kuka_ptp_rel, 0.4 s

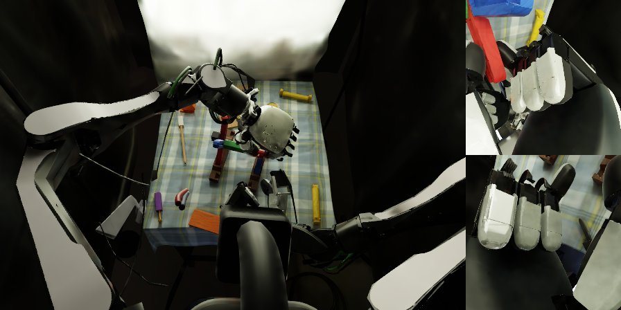R joints -53 -71 25 37 35 141, 297 -21 76, 69 -15 -71, 3 -97 24, 31, tips 44 101 68, 46 43 73, 24 75 6, 38 73 -9, 50 73 -26. L joints 10 -83 79 119 -58 -25, 369 -38 106, -41 12 -90, -24 -97 -2, 11, tips 39 -91 70, 39 -52 71, 23 -73 11, 38 -73 -4, 48 -73 -18. Camera -12 25 755, 50 1 -86, 3 -100 1

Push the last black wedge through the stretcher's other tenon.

R: PTP_REL {A1 5.23, A2 9.63, A3 -2.68, A4 9.80, A5 -20.88, A6 -8.22}
R: GRIP(37.4)
L: GRIP(0.0)
